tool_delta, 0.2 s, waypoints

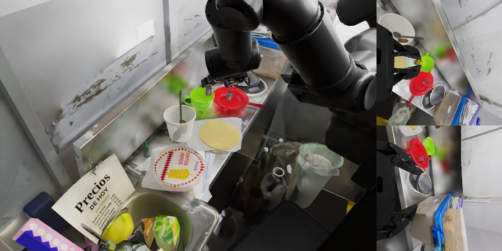R 423 624 1022, -74 25 63, 65 2 76, 95. L 83 554 818, -23 71 67, 95 1 31, 20. Camera 740, 0 68 73, 100 0 0

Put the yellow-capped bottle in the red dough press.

L508531521493500507493
